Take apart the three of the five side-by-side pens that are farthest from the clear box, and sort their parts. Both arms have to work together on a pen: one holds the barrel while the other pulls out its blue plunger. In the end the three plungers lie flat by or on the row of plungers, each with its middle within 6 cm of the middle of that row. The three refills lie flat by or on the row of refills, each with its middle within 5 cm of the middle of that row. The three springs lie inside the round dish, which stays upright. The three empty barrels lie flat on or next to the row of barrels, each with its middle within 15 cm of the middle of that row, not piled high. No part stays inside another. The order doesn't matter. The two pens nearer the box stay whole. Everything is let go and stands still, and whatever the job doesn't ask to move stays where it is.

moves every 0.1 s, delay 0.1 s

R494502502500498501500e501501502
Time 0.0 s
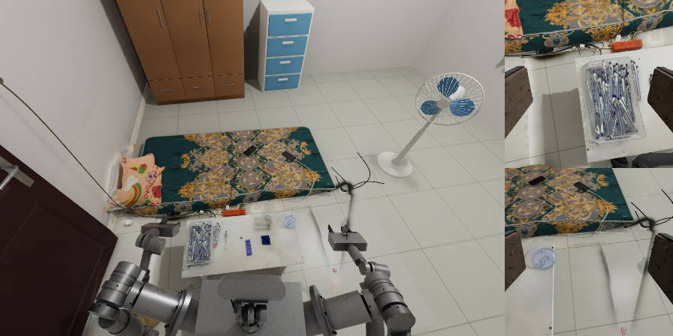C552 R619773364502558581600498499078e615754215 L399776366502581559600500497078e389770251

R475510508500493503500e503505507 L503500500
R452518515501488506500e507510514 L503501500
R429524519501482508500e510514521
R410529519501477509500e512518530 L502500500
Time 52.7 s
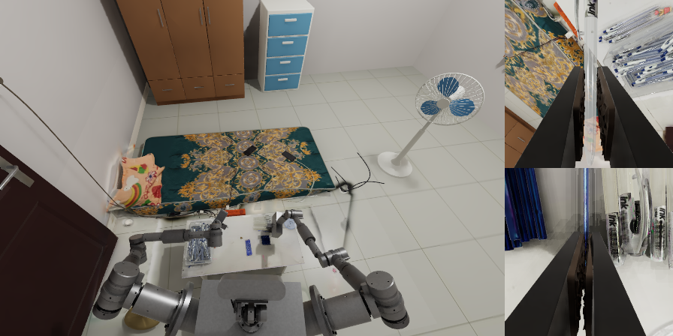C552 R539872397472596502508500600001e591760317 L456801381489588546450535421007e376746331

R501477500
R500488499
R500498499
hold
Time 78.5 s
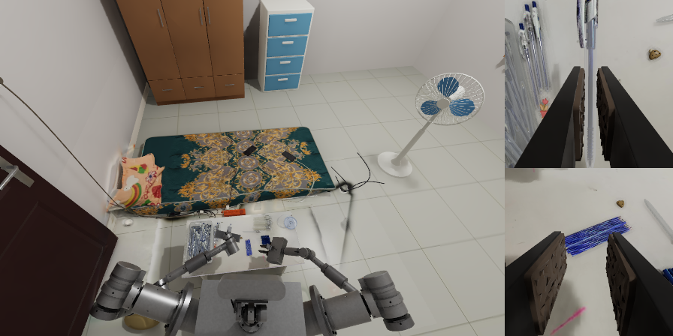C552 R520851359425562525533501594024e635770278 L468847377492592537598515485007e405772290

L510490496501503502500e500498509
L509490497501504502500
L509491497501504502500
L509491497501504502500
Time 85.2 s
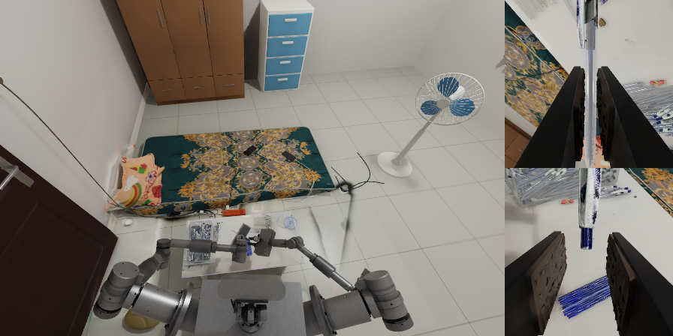C552 R501837366425561526532500595024e626771288 L486823370491589546449535421007e403754329

R500500500501501500476
R500500500501501500476
R500501500500500500494
hold
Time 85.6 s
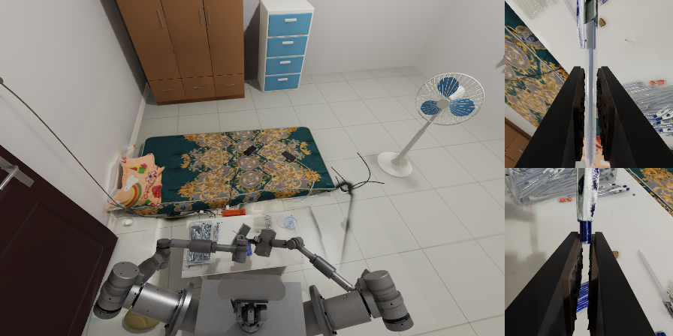C552 R501838366426561526533499594004e626771288 L486823370491589546449535421007e403754329

hold
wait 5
L496498501
L492495503
L490493504
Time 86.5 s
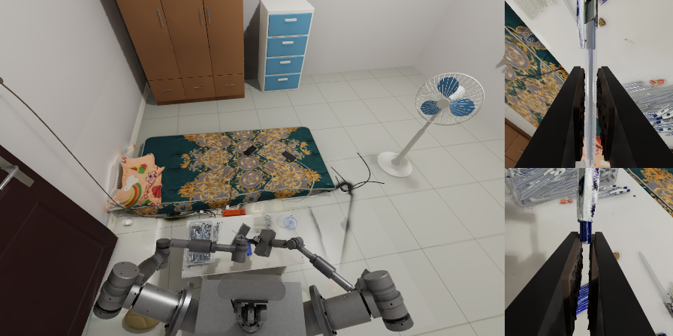C552 R501837366425561526533500594004e626771288 L485822370491589545449535422007e402754330

L490493504
L490494503
L490494503
L489493504
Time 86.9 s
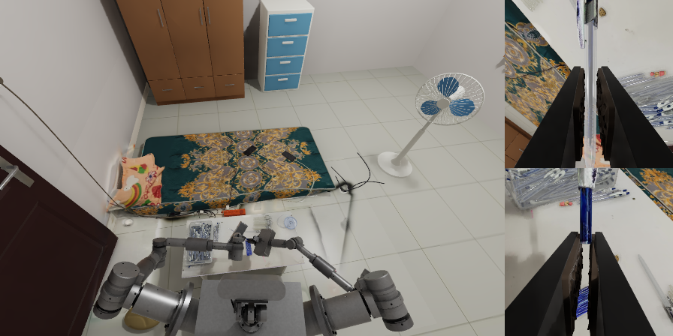C552 R500837367425561527533500594004e625771288 L481819372491589545449535422007e399753330

L489493504
L489493504
L489492504
L484489505
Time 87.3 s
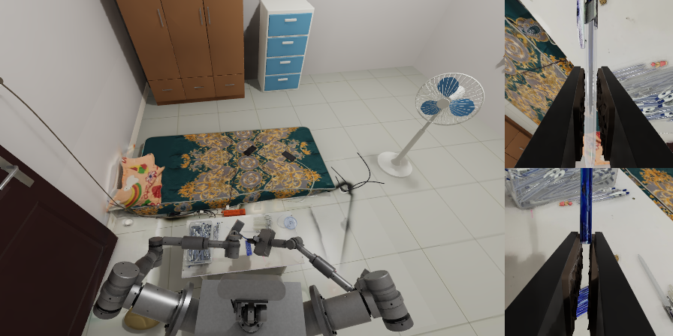C552 R500837367425561527533499594004e625771288 L477816373491589546449535422007e394752331

L479486507
L473482509
L469479510
L468478511
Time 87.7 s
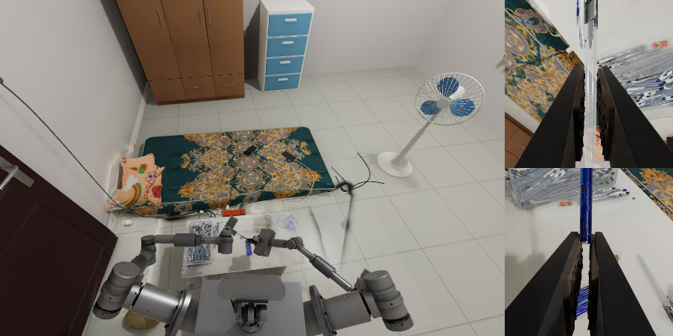C552 R500837367425561527533499594004e625771288 L467810377491589546449535422007e386749332

L467477511
L481487507
L494497502
hold
